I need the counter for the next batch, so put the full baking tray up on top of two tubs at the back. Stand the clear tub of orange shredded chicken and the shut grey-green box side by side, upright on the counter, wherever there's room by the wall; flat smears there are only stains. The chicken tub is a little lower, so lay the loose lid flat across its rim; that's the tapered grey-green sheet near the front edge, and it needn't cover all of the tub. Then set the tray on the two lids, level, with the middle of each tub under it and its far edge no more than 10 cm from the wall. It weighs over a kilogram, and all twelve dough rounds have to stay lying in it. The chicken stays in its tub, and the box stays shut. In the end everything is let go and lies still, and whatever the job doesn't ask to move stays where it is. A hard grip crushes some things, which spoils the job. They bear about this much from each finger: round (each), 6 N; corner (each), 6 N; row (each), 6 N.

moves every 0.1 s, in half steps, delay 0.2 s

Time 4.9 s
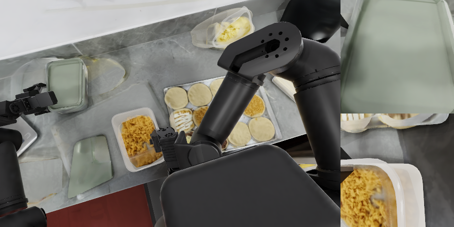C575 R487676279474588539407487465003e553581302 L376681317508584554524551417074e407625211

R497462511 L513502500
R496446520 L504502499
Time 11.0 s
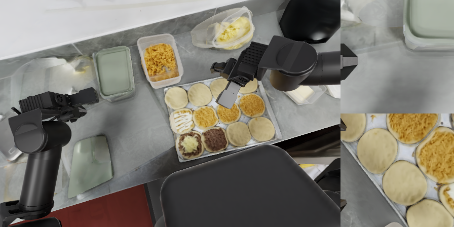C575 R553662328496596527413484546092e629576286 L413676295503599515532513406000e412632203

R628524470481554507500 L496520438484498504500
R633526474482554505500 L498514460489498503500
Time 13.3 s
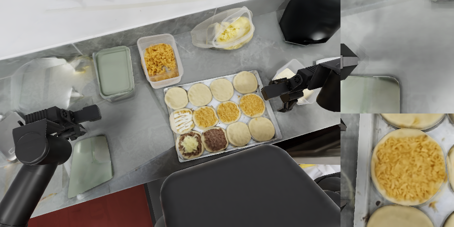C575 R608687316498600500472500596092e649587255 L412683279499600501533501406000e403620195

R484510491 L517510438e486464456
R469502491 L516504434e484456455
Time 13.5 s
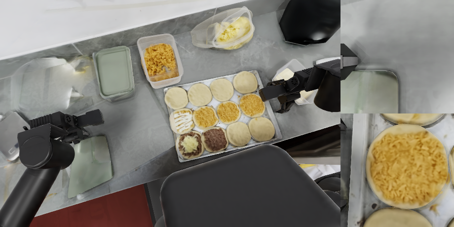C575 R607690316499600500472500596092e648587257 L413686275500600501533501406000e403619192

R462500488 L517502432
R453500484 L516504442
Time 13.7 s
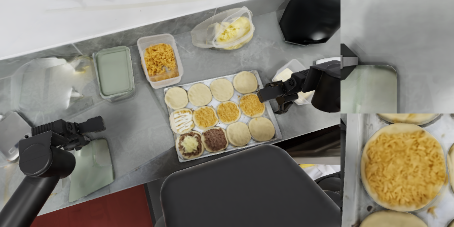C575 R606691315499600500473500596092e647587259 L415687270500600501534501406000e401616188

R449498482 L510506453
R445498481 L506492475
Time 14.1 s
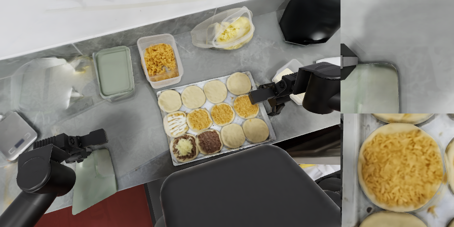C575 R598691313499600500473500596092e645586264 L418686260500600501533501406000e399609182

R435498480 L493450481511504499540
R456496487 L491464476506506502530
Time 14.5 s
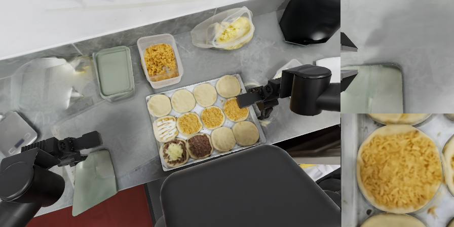C575 R586691309499600499472501596092e641585272 L417677259500600507532507405032e398599177

R456496487 L485504404522504496500
R471498493 L488496436521506498500
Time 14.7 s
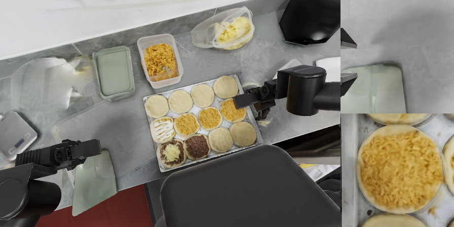C575 R584691308500600499473501596092e639585274 L417675257501599516525516404038e404603166

R455496489 L485498420526504497500
R471498491 L490494445523508501500
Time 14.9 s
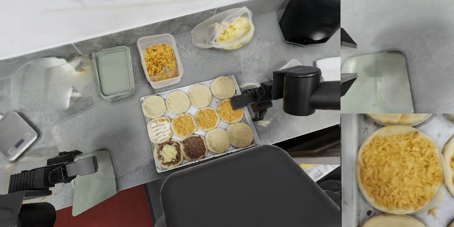C575 R581691307500600499473501596092e637584277 L417674250503597525522524405038e414606151

R454496486 L479500418523506499500
R471498491 L487494446523508499500
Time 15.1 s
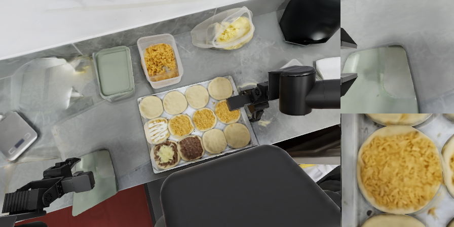C575 R578691307500600499473501596092e635585279 L416673245505593535518534408038e425605141

R455496489 L478502414526506497500
R446498484 L485494405546520499500
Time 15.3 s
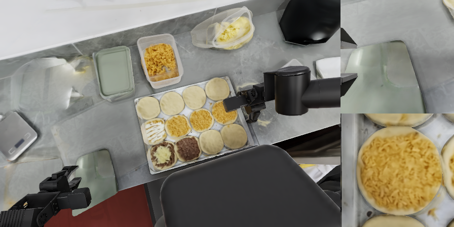C575 R575691306500600499473501596092e633585281 L415672239507589545514543411038e433603135

R431496479 L472508379546520499500
R431496479 L472514385546522499500
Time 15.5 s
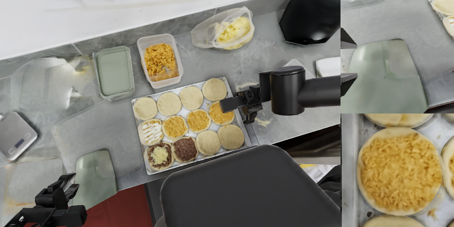C575 R571691305500600499473501596092e631586284 L415671233511581557508557418038e440600130

R436498483 L473518396546524499500
R438498483 L472516406548524500500
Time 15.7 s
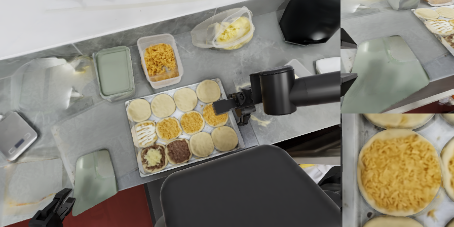C575 R565691303500600499473501596092e626587288 L413671221517569570501571430038e446600128

R455498489 L473518418552524501500
R469498493 L476518422559526499500
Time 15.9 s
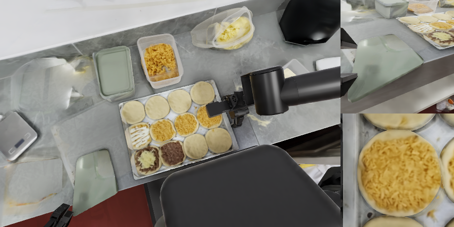C575 R559691301500600499472501596092e622589291 L412674210525557578494581442038e447606130

R484498497 L489544434561524491500e432498525
R492498500 L502568444563522486500e420518543
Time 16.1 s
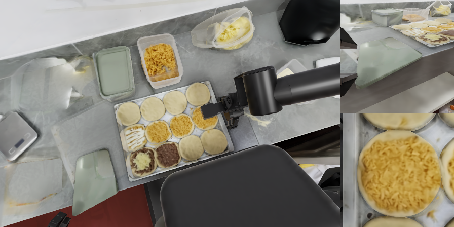C575 R555691300499600499472501596092e619591293 L409675206528547584491588454038e446611132

L516570453548520485500e432528546
L524560470533518487500e447534544
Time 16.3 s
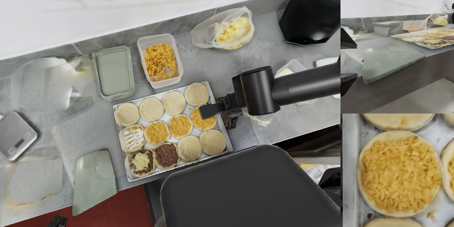C575 R554691299499600499472501596092e618591294 L406678204530533589490594468038e442612134

L516536488513510491500e471522527
Re499490502 L502514501
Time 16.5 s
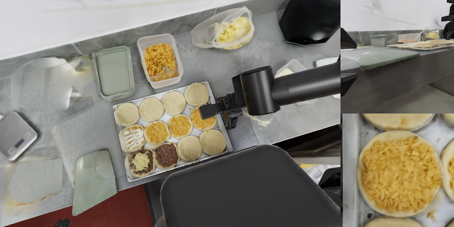C575 R554691299499600499472501596092e618591294 L408683200537518591493598484038e437614137

Re499490502
hold
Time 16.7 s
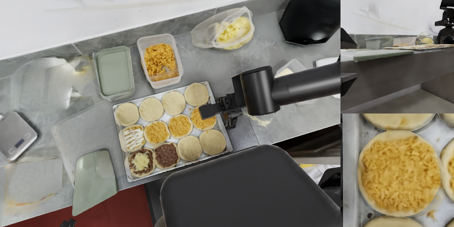C575 R554691299499600499472501596092e618591294 L409686199540514591495599487038e434616140

hold
hold
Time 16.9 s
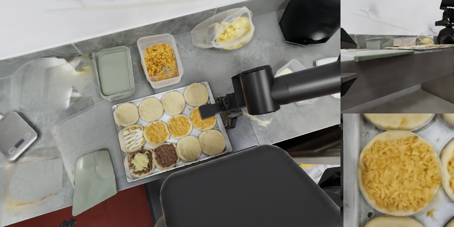C575 R553691299499600499472501596092e617590294 L409686199540513591495599488038e434616140

R508488502502500501460 L508502507
R513478504501500502460 L518502516
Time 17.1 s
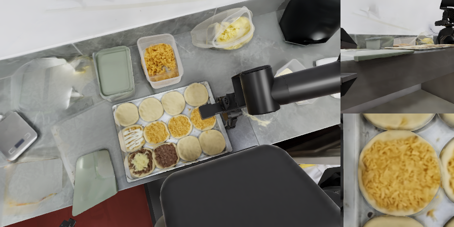C575 R553691299499600499472501596092e617590294 L409686199540514591495599487038e434616140

R517466505505492506460 L521502527
R517460505508484507463 L521504534
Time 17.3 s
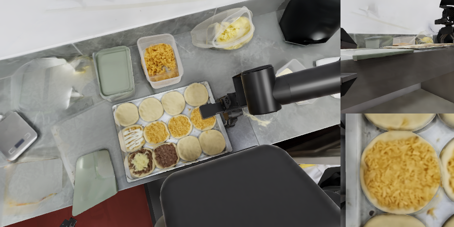C575 R554689300498600500471500596072e619589293 L410687200540514591494599487038e435616140

R511468503517466513474 L517502534e502498499
R506478502525450522487 L513500531e498496499
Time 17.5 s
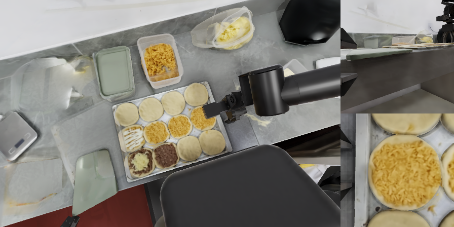C575 R555686300496600502467497594044e622586291 L412687203540514591495599487038e436617140

R511484493525446522500 L509504511498500499461
R510484495525448522500 L504502501500500500461
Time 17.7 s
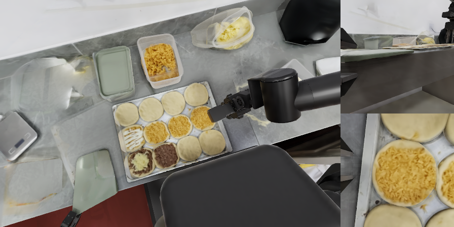C575 R555682302488599509453486587027e628583286 L413687207539513591495599488038e436617140

R507484496524448524500 L502500499500500500474
R506486500524450524500 L501506496498500501489
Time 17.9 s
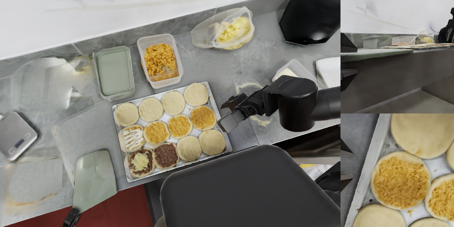C575 R555680302476596515437473573025e637582277 L414687208539513591495599488019e436617140

R507488504526452525500 L501506496496500501489
R505490506526450525500 L501506496496500501489
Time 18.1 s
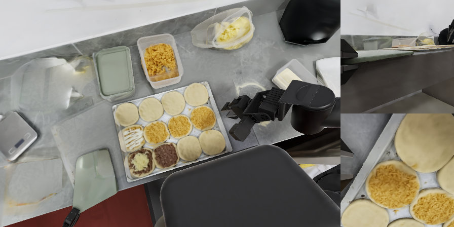C575 R554678301464592517426461555025e644584266 L414687208539512591495599489011e436617140

R502494507526450525500 L501494496
R499492510526450525500 L502482494
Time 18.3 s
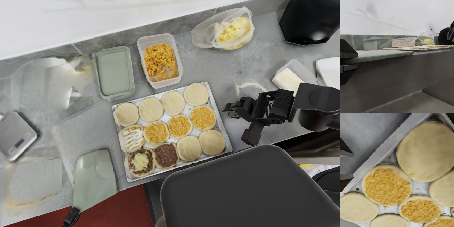C575 R554677300452586517421449535025e648588257 L414687208539512591495599489011e436617140

R494504505523452522500 L503450497e501456477
R489514503523454520500 L502426499e503440470
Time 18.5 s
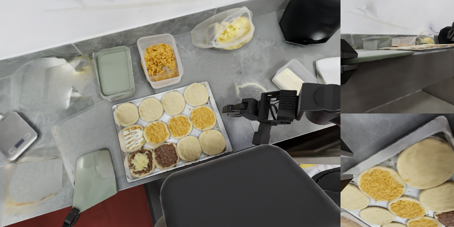C575 R554676300441579515422439513025e649589255 L414686208540514591494599488011e436616139

R491518495515468513500 L512424516501502498490
R496518493506480506500 L519430539505500497491
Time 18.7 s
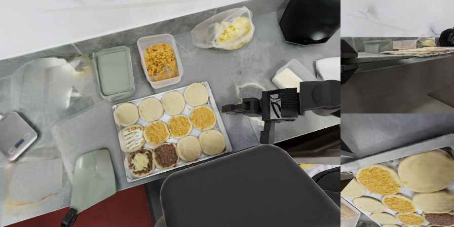C575 R552676301432572511427432493025e648588258 L414680209539513591495599488010e437612137

R497510495503490503500 L527450563509500497491
R501506496 L530468572509500497491
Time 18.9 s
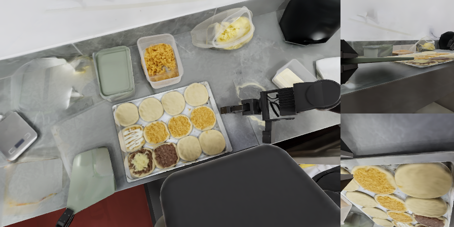C575 R551678301428569507431430482025e646585263 L415672212539512591495599489010e437608134

L524480558509502497491
L516486538507502496491
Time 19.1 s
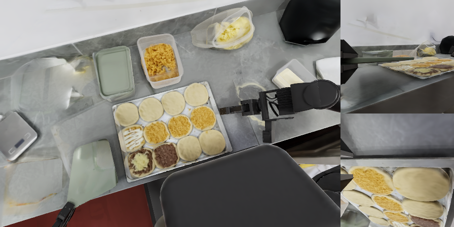C575 R551678300427568506432430479025e645585265 L418668218539510592496600491010e439609134

L507494519
L504496507
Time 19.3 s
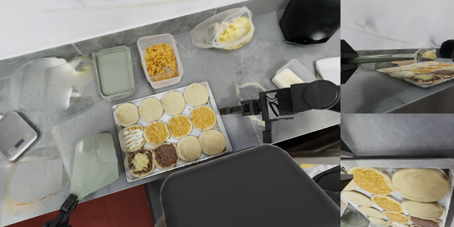C575 R551679300427568506432430479025e645585264 L420666224540506592497600494010e439611135

hold
hold
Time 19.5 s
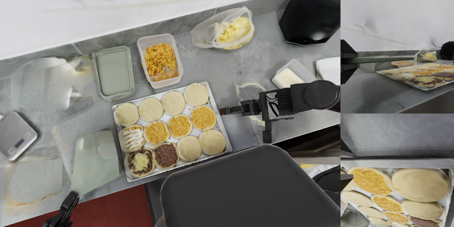C575 R551679300427568506432430479025e645585264 L420666225540505592498600495010e439612135

hold
L509496511500498500491
L516496522500496500491
L532490545502492501491
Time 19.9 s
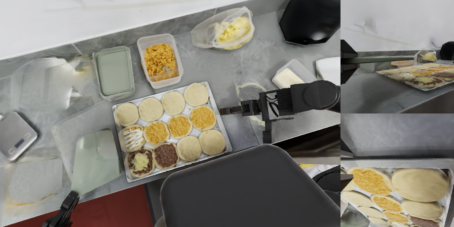C575 R551679300427568506432429479025e645585264 L421666226540506592498600495010e440612135

L547488566502488501491
L567480589504486499491
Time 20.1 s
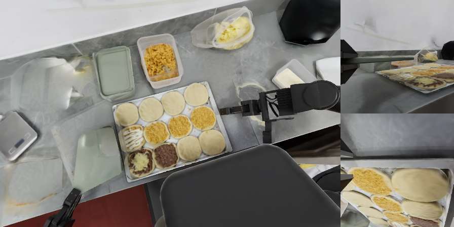C575 R551679300427568506432429479025e645585264 L423665229538506592498600494010e442613135

L577478605504484499491
L583474613505484497491
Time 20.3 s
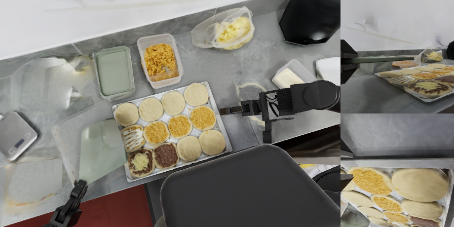C575 R551679300427568506432429479025e645585264 L428664237533507594497600494010e447616134

L583476613505482497491e558542516
L585478614505482497491e550540521
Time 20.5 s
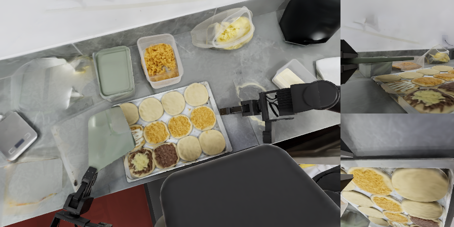C575 R551679300427568506432429479025e645585264 L436663248528507596498600493010e454621135

L591484611502484499491
L591484613505482497491
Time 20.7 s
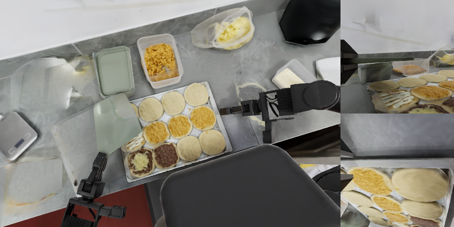C575 R551679300427568506432429479025e645585264 L444662260520506598498600494010e461625137

L586482616507480496491e558558555
L586486616507480496491e546556562
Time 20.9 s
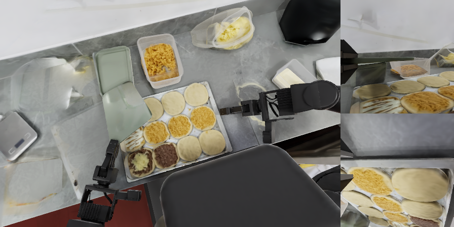C575 R551679300427568506432429479025e645585264 L453662271514507599498600493010e467631141

L595490613505484497491
L593492614506482495491
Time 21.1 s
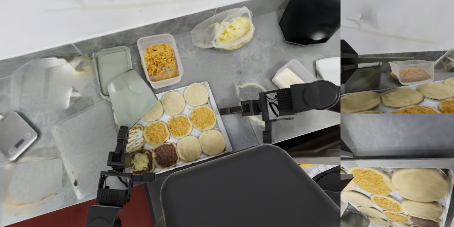C575 R551679300427568506432429479025e645585264 L461661282506506600498600494010e474637147

L590492617506480495491e506560596
L593496612503484497491e482560607
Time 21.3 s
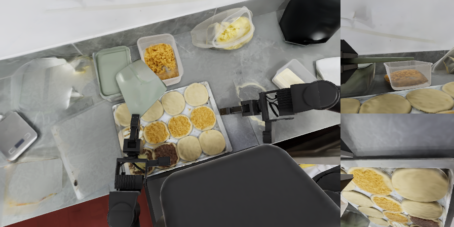C575 R551679300427568506432429479025e645585264 L470661293499505600498600495010e479642155

L596492609504488499491
L578496588504492501491
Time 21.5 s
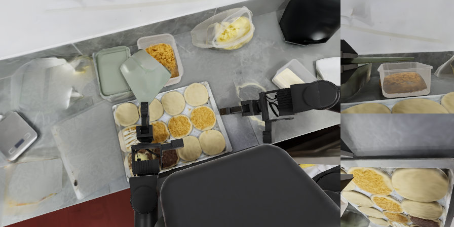C575 R551679300427568506432429479025e645585264 L477662305490505599500600495010e480648165

L559500572504494501491e478530606
L532518545e473518575
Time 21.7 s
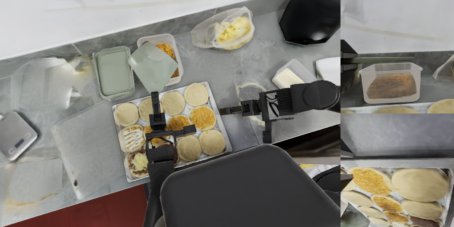C575 R551679300427568506432429479025e645585264 L486662315485504599501600496010e479653176

L521526527
L505528512
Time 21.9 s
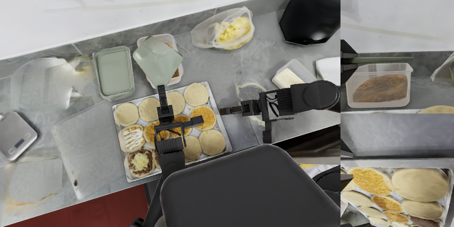C575 R551679300427568506432429479025e645585264 L491664321483504598501600496010e478655185

L501522504e475504522
L499510502500498500521e474504517
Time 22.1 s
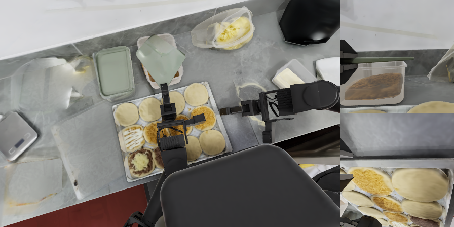C575 R551679300427568506432429479025e645585264 L492667323483503599500600497010e476656189

L501504502501500502521
L502502501500500500516
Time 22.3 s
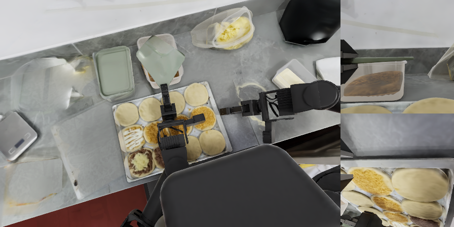C575 R551679300427568506432429479025e645585264 L492668323483503598501600497011e474656190

hold
hold
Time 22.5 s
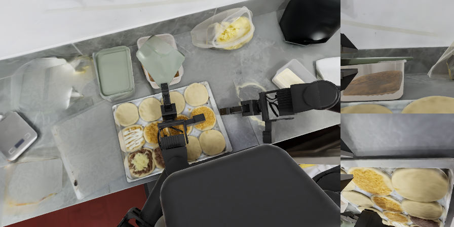C575 R551679300427568506432429479025e645585264 L492669323483502598500600498026e473657191

hold
hold
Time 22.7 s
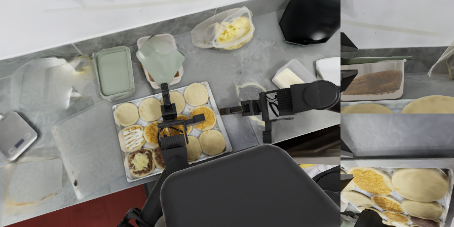C575 R551679300427568506432429479025e645585264 L492669323483503598500600497028e473657191

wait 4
L500500487
L499500475
L500504446e461498469
L498504424e449494455
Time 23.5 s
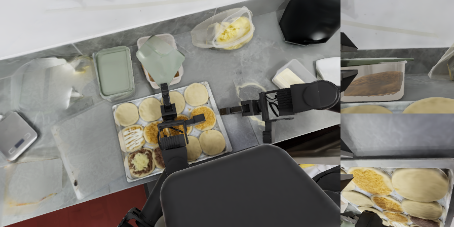C575 R551679300427568506432429479025e645585264 L492668322482502598501600498028e472657190

L470502420488524511495
L436502422478542518495
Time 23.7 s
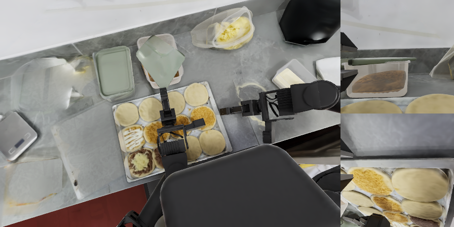C575 R551679300427568506432429479025e645585264 L491668316482502598501600498028e468656186

L399496421475550528500
L392492423472556529500
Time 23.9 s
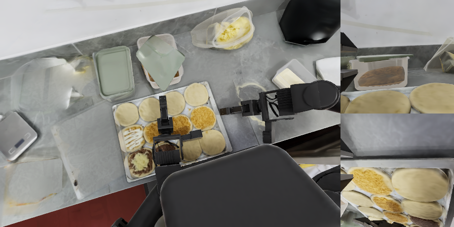C575 R551679300427568506432429479025e645585264 L489668308493508599497600492026e455653180

L385488423472558531500
L383486425473558534500
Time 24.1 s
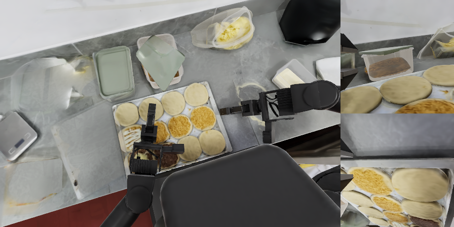C575 R551679300427568506432429479025e645585264 L479669300511519598487598483025e431642175

L394494424471560535500
L404502425471560535500
